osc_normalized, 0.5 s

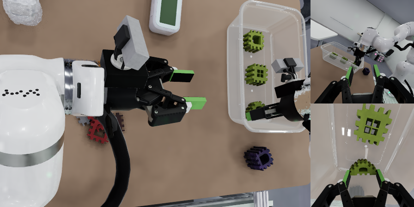R 480 -368 30, -11 -1 -99, 16 -99 -1, 73. L 514 -45 244, 0 -100 0, -82 0 58, 60. Camera 446 214 721, 8 -36 -93, -2 -93 36

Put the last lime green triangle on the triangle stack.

[-0.002, 0.002, -0.012, 0.000, 0.000, 0.000, 0.14, 0.000, 0.000, 0.000, 0.000, 0.000, 0.000, -0.35]
